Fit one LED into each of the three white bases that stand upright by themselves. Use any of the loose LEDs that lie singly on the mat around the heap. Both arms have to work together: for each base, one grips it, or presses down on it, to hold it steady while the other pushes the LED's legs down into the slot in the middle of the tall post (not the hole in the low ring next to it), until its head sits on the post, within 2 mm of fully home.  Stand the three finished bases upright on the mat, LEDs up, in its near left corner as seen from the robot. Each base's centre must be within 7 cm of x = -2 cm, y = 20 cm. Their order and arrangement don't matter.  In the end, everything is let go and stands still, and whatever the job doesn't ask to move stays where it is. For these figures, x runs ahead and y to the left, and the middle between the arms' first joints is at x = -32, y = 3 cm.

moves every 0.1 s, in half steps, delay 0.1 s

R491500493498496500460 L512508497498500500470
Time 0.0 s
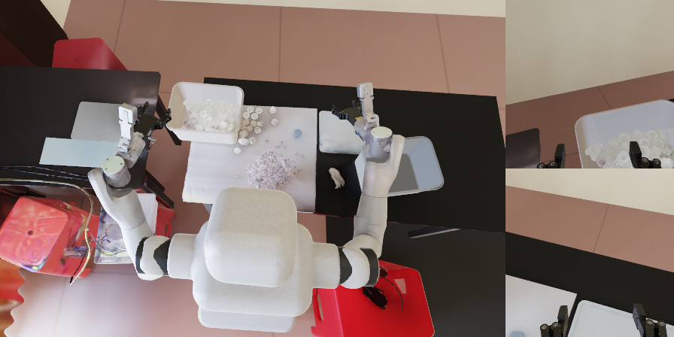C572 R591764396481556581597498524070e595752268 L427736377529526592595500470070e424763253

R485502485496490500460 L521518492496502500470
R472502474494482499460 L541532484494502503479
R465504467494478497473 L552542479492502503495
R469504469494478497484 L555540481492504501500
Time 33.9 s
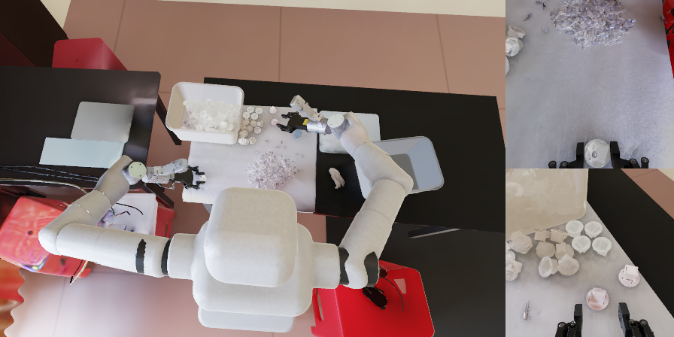C572 R535798395428558538547500588039e600714307 L457803335581557510513500401028e380716271

R492500501
R494498499
R492498499
R492498499
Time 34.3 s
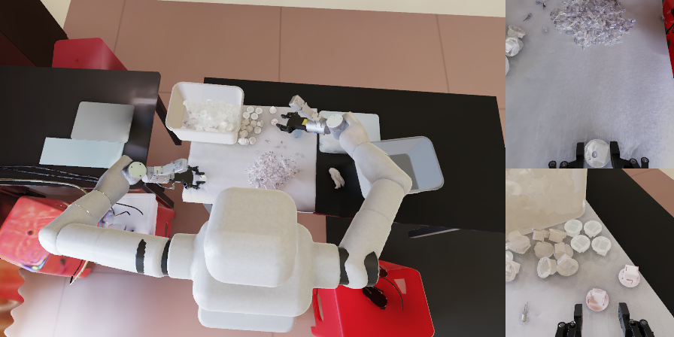C572 R535798396428559538547500588039e600715307 L457803335581557510513500401028e380716271

R494498499
R496498498
hold
hold
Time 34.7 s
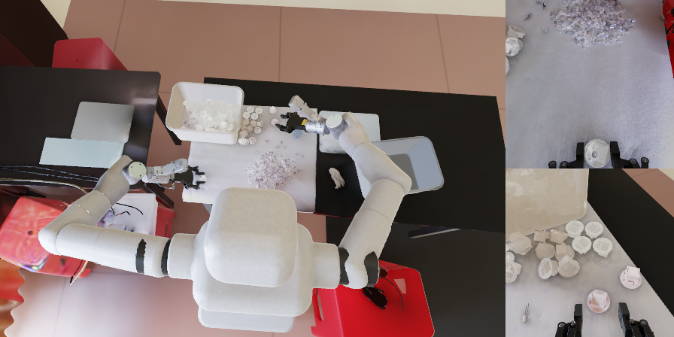C572 R534798395428558538546500589039e599715307 L457803335581557510513500401028e380716271

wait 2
R496504502
R492508505
R490512505
R492508503
R494508505
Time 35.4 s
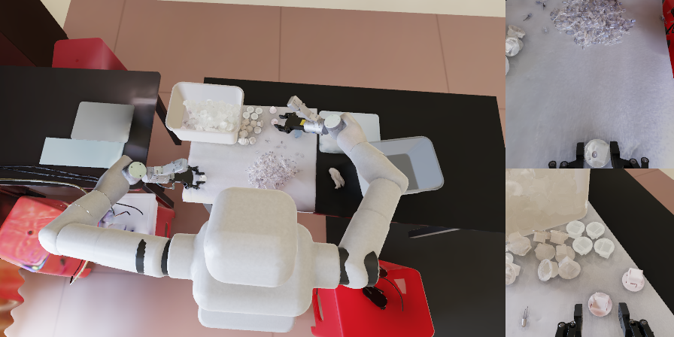C572 R533800396428558538546500589039e597716308 L457803335581557510513500401028e380716271

R493508507502500502500
R490510505
R494510503
R494508505
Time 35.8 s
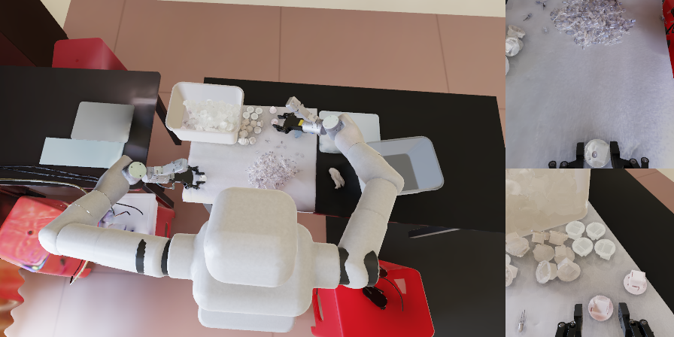C572 R531802397427557538546500589039e595718309 L457803335581557510513500401028e380716271

R493510507
R490512505
R490512505
R494510505
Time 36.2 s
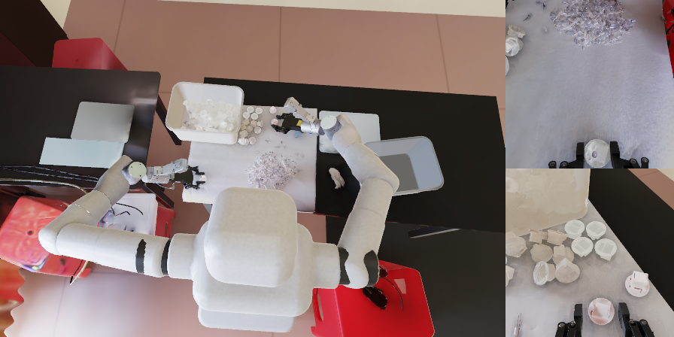C572 R530804397427557538546500589039e593720309 L457803335581557510513500401028e380716271

R496510502
R498506502
hold
hold
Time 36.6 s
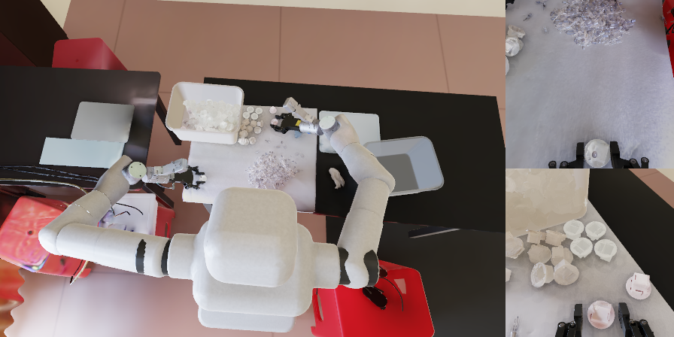C572 R529804398427557538546500589039e591721310 L457803335581557510513500401028e380716271

hold
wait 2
R502502498500500500473 L500500500500500500514
R502502498500500500473 L500500500500500500513
R502502500498500500481 L500500500500500500510
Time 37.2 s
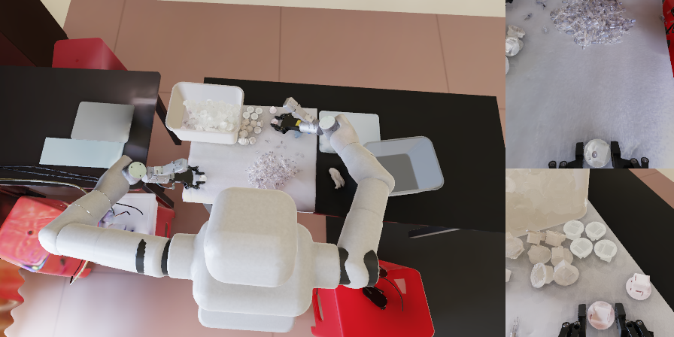C572 R529805398427557538546500589028e591721310 L456803335581557511513501401037e380716271

R502502500498500500485
R500502500500500500485
R500502500500500500485
hold
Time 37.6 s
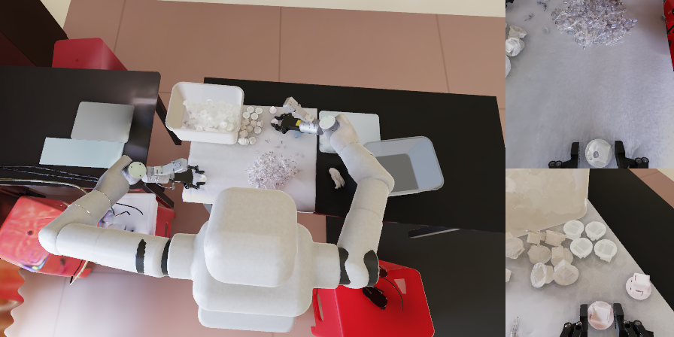C572 R529804398427557538546500589028e591721310 L456803336581557511513501401039e380716271

R504488498 L496486498
R506476495 L490472497
R510440501 L500440498499504506500
R513412511 L512416501499508512500
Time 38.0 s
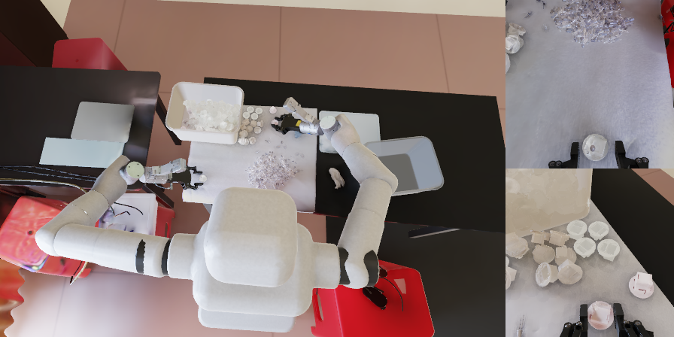C572 R530801396427558537546501589028e594718309 L454800334579560509512498401039e379713270

R510408527 L545422508503512514500
R507420540 L567448508503512514500
R499428540 L583460503503514514500
R498432544 L585464507503516514472
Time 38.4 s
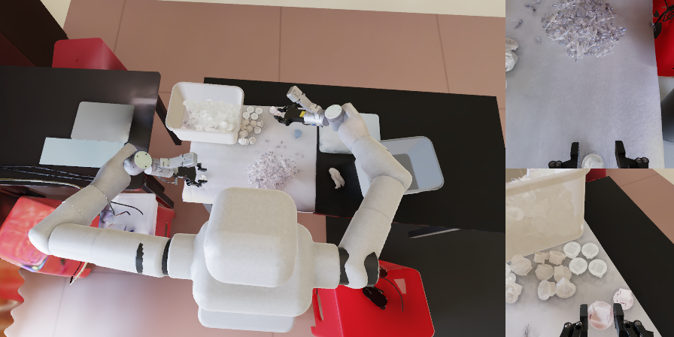C572 R532787401427558537546501589028e598711310 L463791334571571503506499400039e379711272

R494432547 L585468513503516514472
R494432549 L586470517503514514481
R494438543e483490514 L584474523503514514500
R493444539e481492512 L583478529503514514500e554554572
